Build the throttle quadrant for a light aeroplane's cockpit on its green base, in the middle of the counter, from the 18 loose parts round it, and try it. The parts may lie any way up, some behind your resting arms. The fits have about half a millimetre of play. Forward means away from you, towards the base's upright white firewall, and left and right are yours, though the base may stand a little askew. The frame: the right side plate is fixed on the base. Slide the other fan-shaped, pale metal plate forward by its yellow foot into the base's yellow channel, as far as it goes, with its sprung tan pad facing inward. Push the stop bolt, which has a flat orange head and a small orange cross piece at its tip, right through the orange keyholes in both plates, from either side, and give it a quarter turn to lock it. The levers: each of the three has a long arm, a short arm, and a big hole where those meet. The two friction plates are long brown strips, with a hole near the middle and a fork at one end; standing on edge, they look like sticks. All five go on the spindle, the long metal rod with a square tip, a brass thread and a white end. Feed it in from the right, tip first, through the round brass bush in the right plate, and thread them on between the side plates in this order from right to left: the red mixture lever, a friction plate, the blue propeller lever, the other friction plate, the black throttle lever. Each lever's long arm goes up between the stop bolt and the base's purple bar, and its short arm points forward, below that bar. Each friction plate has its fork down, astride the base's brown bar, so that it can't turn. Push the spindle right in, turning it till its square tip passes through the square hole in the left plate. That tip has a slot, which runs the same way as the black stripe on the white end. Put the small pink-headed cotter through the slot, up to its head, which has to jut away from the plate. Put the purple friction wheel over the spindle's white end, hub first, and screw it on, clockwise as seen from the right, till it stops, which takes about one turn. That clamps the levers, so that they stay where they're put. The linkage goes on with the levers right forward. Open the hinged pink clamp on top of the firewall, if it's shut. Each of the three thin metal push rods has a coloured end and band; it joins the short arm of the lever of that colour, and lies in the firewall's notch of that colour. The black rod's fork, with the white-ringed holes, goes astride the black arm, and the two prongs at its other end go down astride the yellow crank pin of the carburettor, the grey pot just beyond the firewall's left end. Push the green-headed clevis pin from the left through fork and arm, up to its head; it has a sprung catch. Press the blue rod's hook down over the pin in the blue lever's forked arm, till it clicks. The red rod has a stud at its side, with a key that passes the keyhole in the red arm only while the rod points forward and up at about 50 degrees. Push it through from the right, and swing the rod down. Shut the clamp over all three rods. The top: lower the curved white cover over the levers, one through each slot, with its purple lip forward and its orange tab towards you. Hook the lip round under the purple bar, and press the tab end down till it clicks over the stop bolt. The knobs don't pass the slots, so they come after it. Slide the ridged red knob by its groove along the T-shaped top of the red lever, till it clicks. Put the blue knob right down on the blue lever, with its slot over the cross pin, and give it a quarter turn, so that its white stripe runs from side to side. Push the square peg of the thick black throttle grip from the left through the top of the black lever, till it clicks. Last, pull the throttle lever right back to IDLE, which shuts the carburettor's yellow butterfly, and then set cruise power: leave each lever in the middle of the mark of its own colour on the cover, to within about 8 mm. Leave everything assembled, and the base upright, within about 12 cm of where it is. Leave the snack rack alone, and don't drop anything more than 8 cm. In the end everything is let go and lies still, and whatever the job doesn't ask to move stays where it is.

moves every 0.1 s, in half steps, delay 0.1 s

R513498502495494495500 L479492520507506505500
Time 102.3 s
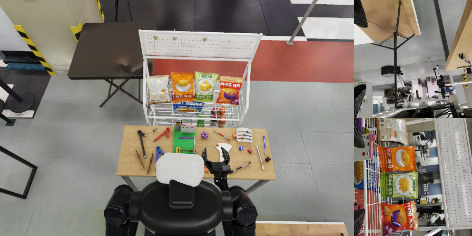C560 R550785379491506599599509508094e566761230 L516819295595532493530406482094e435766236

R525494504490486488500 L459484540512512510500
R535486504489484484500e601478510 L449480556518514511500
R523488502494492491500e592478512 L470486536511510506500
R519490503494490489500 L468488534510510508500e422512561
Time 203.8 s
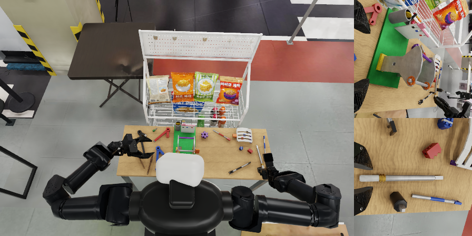C560 R637833358519585549596475507030e633704279 L464799380585547524527500404080e374736291

R501502496
R499502496500500500471
R499502496500500500471
R499502496500500500479
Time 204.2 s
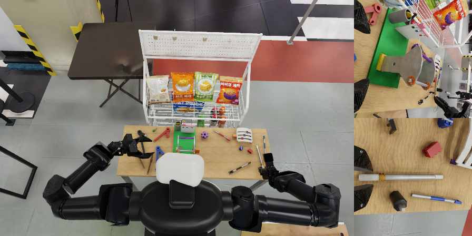C560 R638833358519585549596475507016e633705279 L464799380585547524527500404080e374736291

R499502496500500500490
R499502496500500500490
R501502496500500500490
R501502496
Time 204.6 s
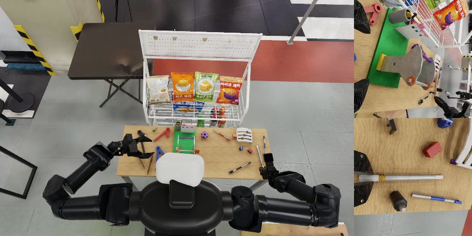C560 R637833358519585549597475506011e633705279 L464799380585547524527500404080e374736291

R501502496
R501502496
R501502496
R501502496
R499502496
R499502496
R499502496
R499502496
R499502496
R499502496
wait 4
R500470498
R500440498
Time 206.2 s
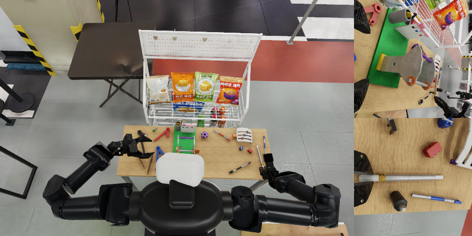C560 R638833356519585548596475507011e632704278 L464799380585547524527500404080e374736291

R486432523508490497490
R467446532513482494490
R451470529515476491490
R445482533516470489490
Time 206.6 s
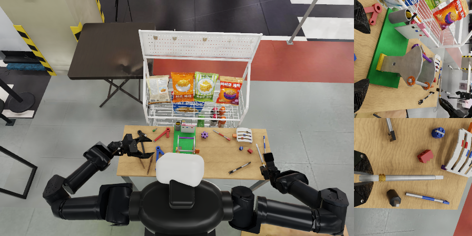C560 R634823357519583553594470514011e632699273 L464799380585547524527500404080e374736291

R436492528516466489490
R438492528516468489490
R438494526517468491490
R440492529519468490490
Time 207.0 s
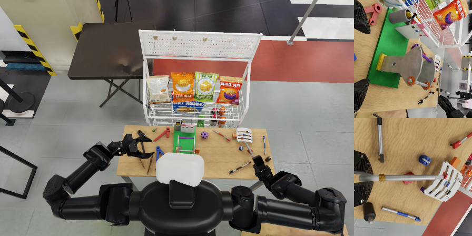C560 R623822362512575565585459532011e632700275 L464799380585547524527500404080e374736291

R442492527516468489490
R442492527516468487490
R442490529516468489490
R440490527517468491490
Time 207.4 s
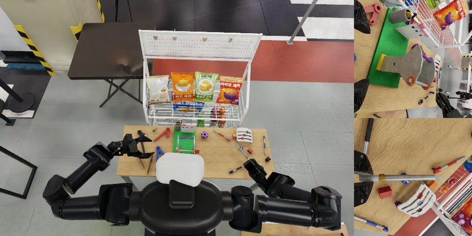C560 R611821366501566575571447546011e632703278 L464799380585547524527500404080e374736291

R444490529518468488490
R444492527516468489490
R444492527516470489490
R444490529518470487490
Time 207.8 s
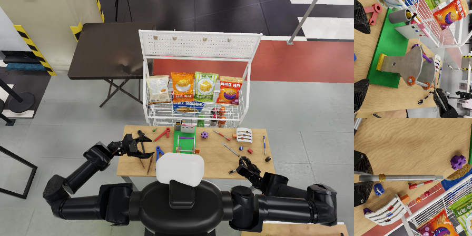C560 R599820370488558580554436555011e633707281 L464799380585547524527500404080e374736291

R444490529518468487490
R447490530516468489490
R447490530516468489490
R443488531518468488490
